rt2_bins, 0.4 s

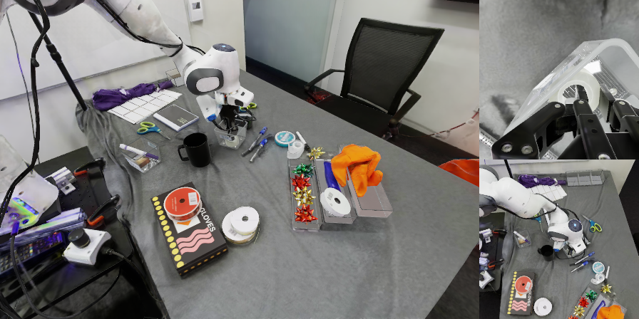R 655 -65 28, 1 6 -100, 30 95 6, 19. Camera 261 -728 607, 40 62 -68, 81 -59 -6

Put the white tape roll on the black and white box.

0 125 128 173 127 128 127 255
